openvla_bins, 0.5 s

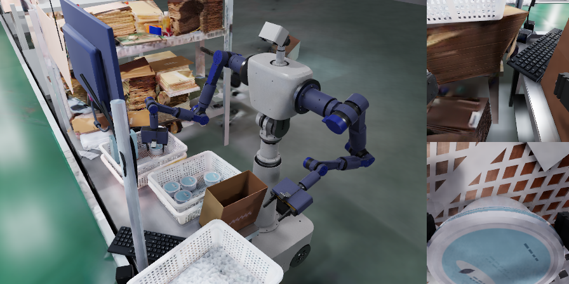R -342 44 1874, -7 78 62, -100 -7 -1, 82. L 243 283 1287, -78 58 -22, -55 -48 69, 82. Camera 1188, 0 -83 -56

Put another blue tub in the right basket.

138 95 80 128 129 128 255 128 128 128 128 128 128 255
